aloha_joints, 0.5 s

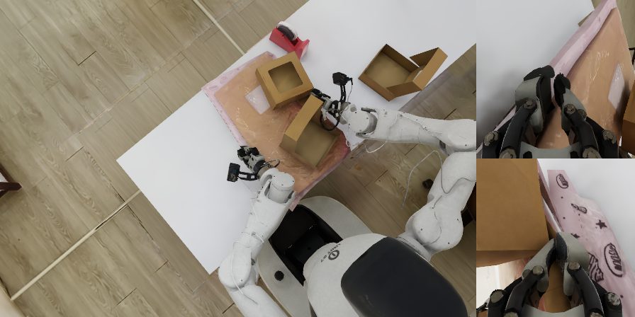R joints -9 -17 -23 -94 59 -1 -19, 525 -382 85, 86 10 -49, -36 -55 -75, 0. L joints 25 -86 3 -72 -76 27 61, 539 -47 79, 83 -5 -56, 44 -56 70, 0. Camera 422 77 1420, 8 -6 -100, -67 -74 0
[0.437, -1.509, 0.050, -1.263, -1.324, 0.474, 1.064, 0.00, -0.161, -0.303, -0.400, -1.648, 1.036, -0.024, -0.333, 0.00]

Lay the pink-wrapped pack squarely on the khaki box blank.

[0.439, -1.536, 0.076, -1.229, -1.281, 0.411, 0.974, 0.00, -0.197, -0.388, -0.401, -1.621, 1.037, -0.092, -0.346, 0.00]
